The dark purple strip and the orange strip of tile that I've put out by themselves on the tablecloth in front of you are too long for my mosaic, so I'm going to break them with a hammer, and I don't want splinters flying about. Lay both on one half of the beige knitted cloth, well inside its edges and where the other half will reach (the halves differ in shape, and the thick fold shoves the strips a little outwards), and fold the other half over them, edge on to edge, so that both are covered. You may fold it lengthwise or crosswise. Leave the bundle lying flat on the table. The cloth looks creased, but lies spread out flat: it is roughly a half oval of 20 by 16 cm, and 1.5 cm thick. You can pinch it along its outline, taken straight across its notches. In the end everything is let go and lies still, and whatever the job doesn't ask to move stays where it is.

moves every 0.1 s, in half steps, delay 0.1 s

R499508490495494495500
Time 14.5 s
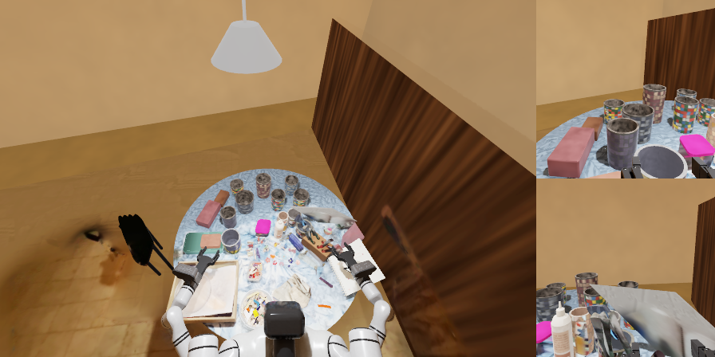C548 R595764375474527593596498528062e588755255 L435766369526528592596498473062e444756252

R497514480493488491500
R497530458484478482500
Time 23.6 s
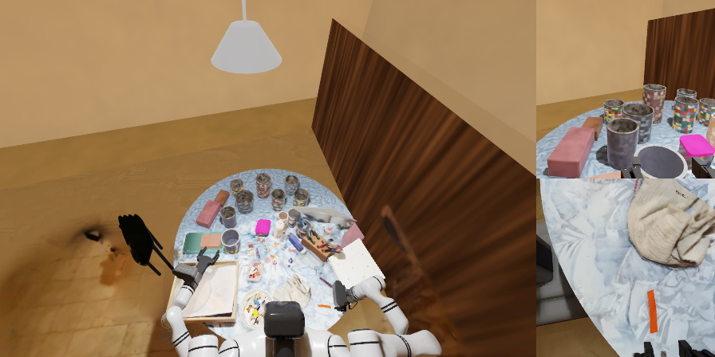C548 R590808318480598502511500599033e627727267 L435766369526528592596498473062e444756252

hold
R494508501
R488516500
R472532502
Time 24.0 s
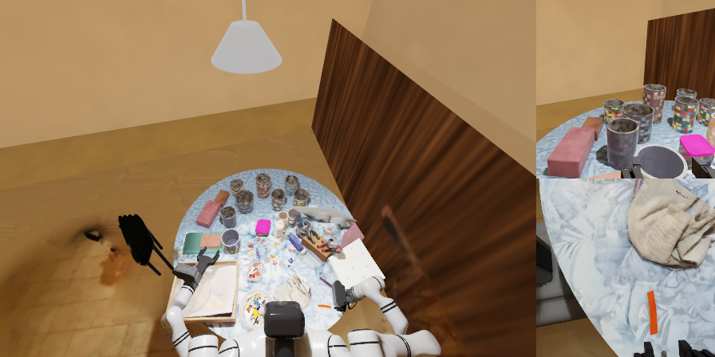C548 R589810317479598502511501599033e626728267 L435766369526528592596498473062e444756252

R460546505
R457550508
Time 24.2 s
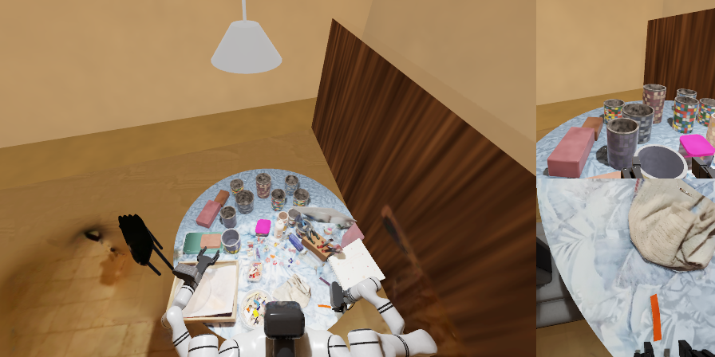C548 R585815317480598501511501599033e624731268 L435766369526528592596498473062e444756252

R461548507
R472538506
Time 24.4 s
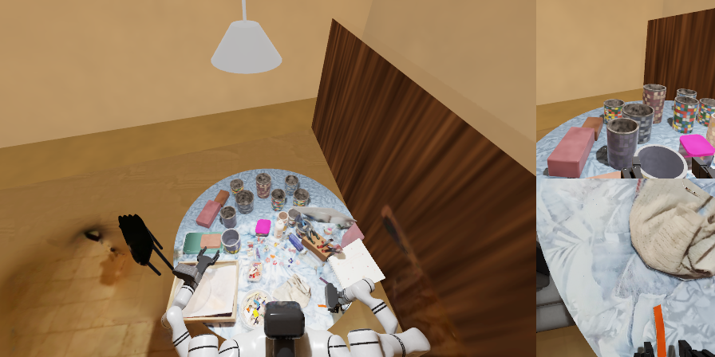C548 R582820318480598501511501599033e621735269 L435766369526528592596498473062e444756252

R482528504
R491520505
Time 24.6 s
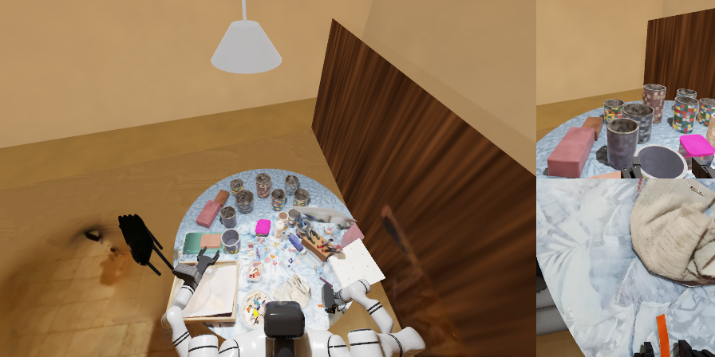C548 R580823318479598502511501599033e620737269 L435766369526528592596498473062e444756252

R492516503
R496512502
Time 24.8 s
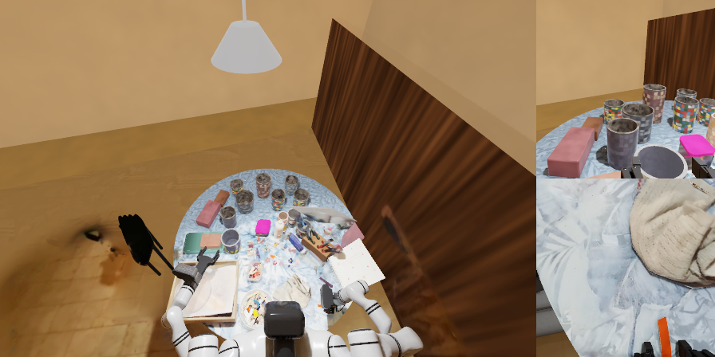C548 R579825318479598502511501599033e619737269 L435766369526528592596498473062e444756252

R498508502
R498504502
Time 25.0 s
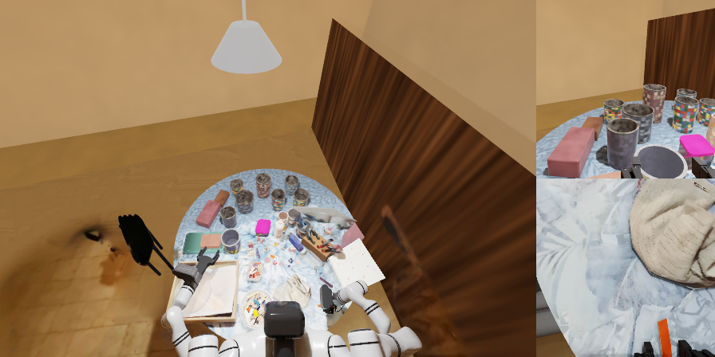C548 R579826318479598502511500599033e619738269 L435766369526528592596498473062e444756252

hold
hold
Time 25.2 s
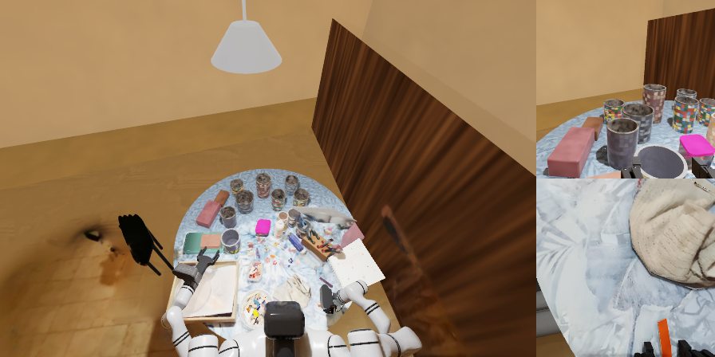C548 R579826318479598502511500599033e619738269 L435766369526528592596498473062e444756252

hold
R500504500500500500483
R500506500500500500483
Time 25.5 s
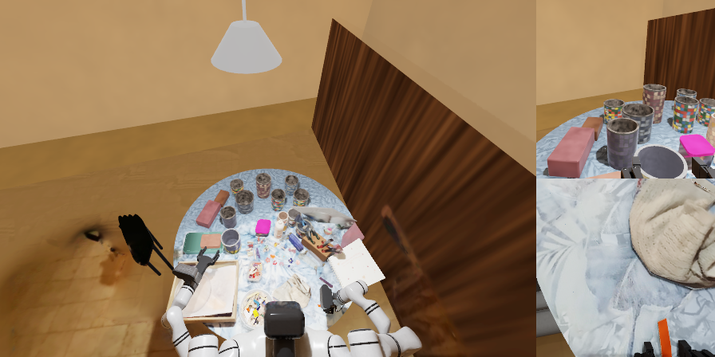C548 R579826319479598502511500599027e618738269 L435766369526528592596498473062e444756252

R499506496500500500474
R499504496500500500482
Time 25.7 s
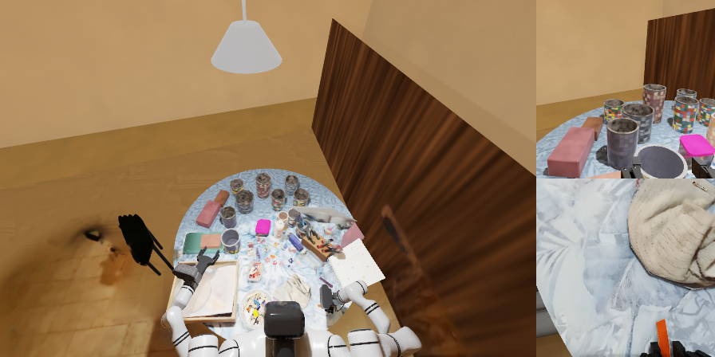C548 R579826319479598502511500599012e618738269 L435766369526528592596498473062e444756252

R500502498500500500489
R500502500500498500489
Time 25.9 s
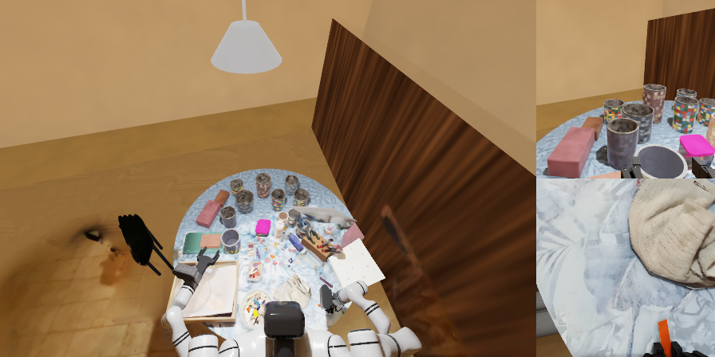C548 R579826319479598502511500599012e618738269 L435766369526528592596498473062e444756252

R500502500500498500489
hold
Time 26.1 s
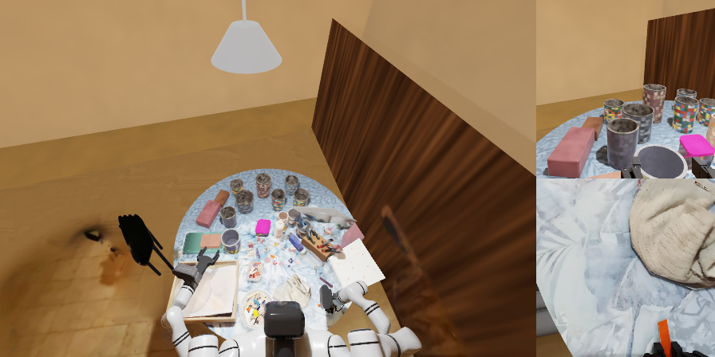C548 R579826319479598502510500599012e618738269 L435766369526528592596498473062e444756252

R502492498
R504482498
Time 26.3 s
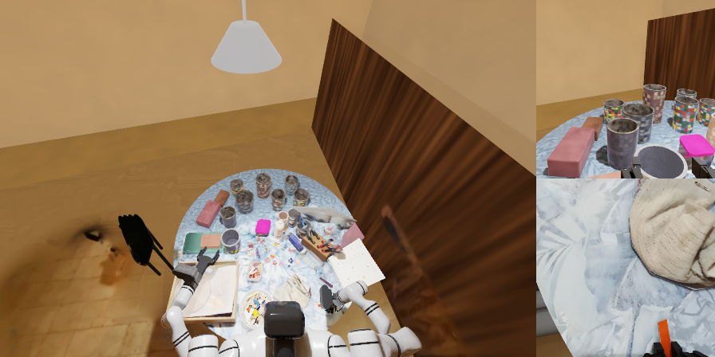C548 R579826319479598502510500600012e619738269 L435766369526528592596498473062e444756252

R498464500500506500490
R490454501500512500490
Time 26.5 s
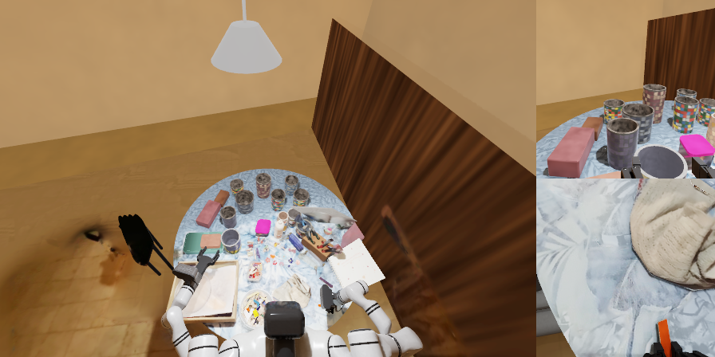C548 R579823319479598503512500599012e619737269 L435766369526528592596498473062e444756252

R456460506500526500490
R429468511498538498490
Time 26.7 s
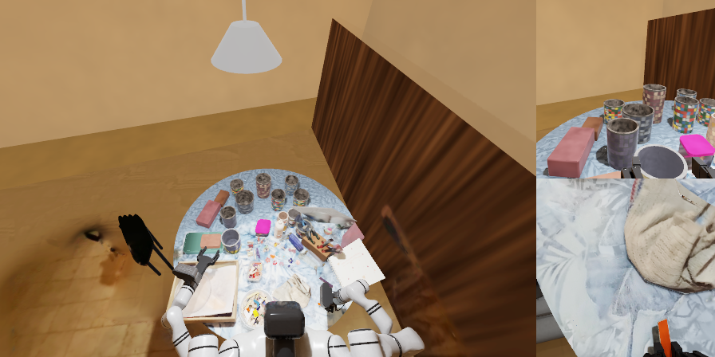C548 R576818319480598505523500597012e618738270 L435766369526528592596498473062e444756252

R403474516500542502490
R395476517502546502490
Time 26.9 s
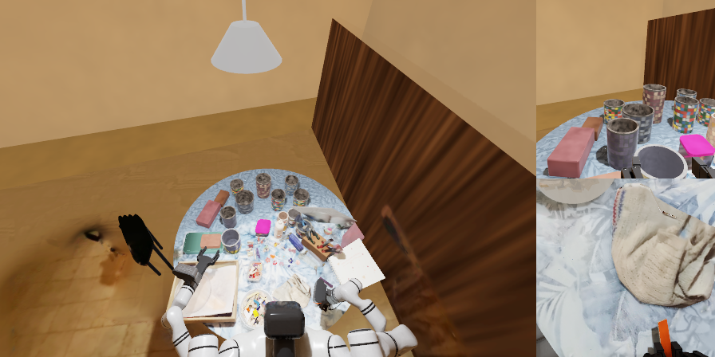C548 R567815321481598507539501592012e613742273 L435766369526528592596498473062e444756252

R391478516502548500490
R387478518502548500490
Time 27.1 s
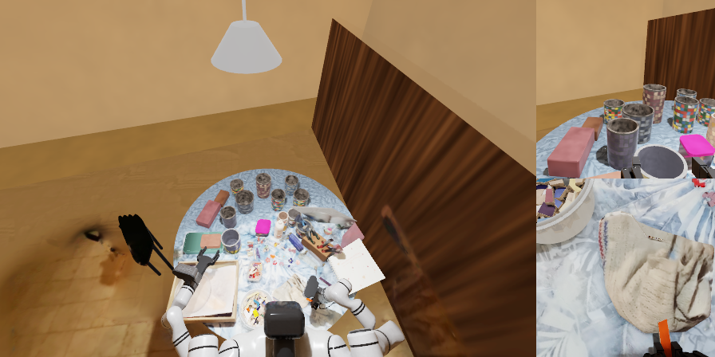C548 R556814322484598511557500582012e605747277 L435766369526528592596498473062e444756252

R391476518502546502490
R395476515502544502490
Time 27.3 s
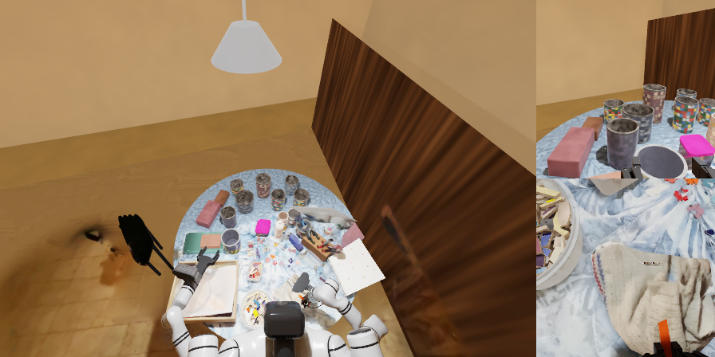C548 R545811324486598515572500570012e594751282 L435766369526528592596498473062e444756252

R425484510500530502490
R446488505500516502490e467494539
